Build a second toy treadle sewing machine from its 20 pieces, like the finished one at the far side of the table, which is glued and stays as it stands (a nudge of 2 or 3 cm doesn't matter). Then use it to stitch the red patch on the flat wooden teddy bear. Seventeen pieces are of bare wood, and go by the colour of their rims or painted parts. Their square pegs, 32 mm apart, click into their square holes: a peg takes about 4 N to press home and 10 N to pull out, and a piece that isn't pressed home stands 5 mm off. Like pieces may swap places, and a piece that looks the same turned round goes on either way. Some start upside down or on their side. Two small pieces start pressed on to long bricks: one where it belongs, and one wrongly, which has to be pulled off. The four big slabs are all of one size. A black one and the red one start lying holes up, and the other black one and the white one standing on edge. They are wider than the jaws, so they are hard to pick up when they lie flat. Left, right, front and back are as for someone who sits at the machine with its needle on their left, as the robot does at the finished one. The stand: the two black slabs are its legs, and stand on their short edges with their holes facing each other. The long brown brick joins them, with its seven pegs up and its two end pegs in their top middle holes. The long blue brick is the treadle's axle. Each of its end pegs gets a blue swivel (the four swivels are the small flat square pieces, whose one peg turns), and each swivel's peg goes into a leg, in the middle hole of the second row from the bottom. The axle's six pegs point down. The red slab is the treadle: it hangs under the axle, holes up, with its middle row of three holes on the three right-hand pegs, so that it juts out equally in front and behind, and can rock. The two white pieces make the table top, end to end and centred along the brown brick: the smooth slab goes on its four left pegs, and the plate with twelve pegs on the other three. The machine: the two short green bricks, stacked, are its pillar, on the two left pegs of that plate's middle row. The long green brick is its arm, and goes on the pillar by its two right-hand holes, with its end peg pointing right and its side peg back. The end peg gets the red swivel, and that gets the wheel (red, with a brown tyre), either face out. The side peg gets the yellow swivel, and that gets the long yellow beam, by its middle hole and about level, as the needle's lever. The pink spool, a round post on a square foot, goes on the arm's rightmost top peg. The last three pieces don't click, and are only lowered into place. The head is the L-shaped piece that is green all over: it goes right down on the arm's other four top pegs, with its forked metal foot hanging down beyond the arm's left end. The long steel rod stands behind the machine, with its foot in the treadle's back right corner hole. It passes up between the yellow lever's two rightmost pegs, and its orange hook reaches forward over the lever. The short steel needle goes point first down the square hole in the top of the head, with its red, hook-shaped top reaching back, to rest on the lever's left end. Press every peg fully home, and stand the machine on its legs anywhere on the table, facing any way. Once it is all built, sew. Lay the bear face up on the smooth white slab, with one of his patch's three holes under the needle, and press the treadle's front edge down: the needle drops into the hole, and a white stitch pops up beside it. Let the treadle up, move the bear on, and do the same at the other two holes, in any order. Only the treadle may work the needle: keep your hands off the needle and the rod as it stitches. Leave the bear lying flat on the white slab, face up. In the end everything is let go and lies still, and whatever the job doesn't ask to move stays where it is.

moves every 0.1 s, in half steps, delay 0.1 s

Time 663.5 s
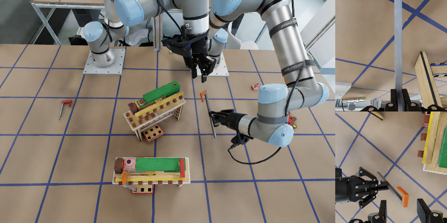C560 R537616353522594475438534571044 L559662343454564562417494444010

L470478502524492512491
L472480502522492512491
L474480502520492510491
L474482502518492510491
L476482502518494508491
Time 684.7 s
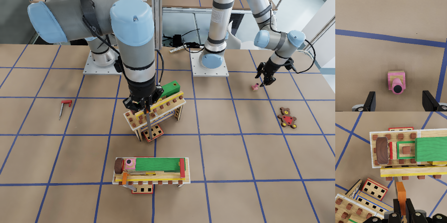C560 R487620318501600497585500552011 L653686412500600500515500401066

R496508506
R496508506
R496508506
R496508506
R494506506
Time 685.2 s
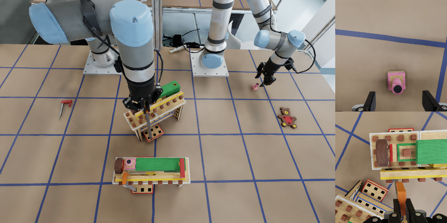C560 R487621319501600497585500552011 L653685412500600500515500401066

R494506506
R494506504
R496508504
R496506504
R498504504
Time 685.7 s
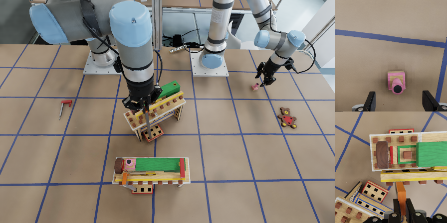C560 R486622320501600497585500552011 L653685412500600500515500401066

R498504502
hold
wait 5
R498500504
R496500506
R494500508
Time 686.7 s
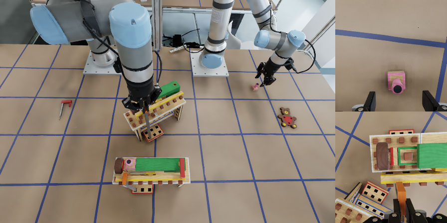C560 R486622320501600498585500552011 L654685412500600500515500401066

R494500508
R494500510
R494500508
R496500508
R496500508
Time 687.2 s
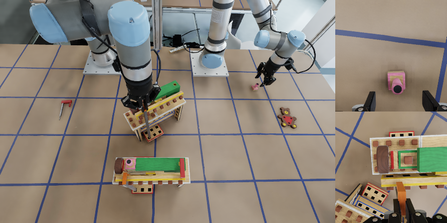C560 R485622322501600498585500552011 L654685412501600500515500401066

R496500508
R496500508
R496500506
R496500506
R496500506
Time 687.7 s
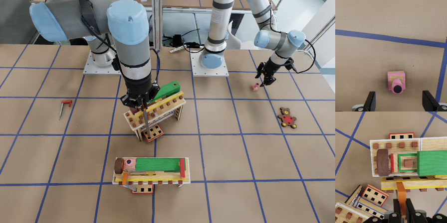C560 R484622323501600498585500552011 L654685412501600500515500401066

R496500506
R496500508
R496500508
R496500506
R498500504
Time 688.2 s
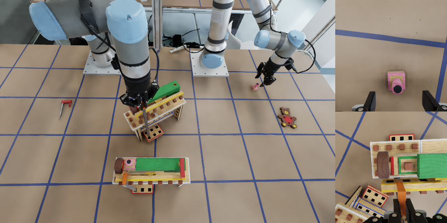C560 R483622324501600498585500552011 L654685412501600500515500401066

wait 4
R500502500
R500504500
R500506500
R500506500
R500506500
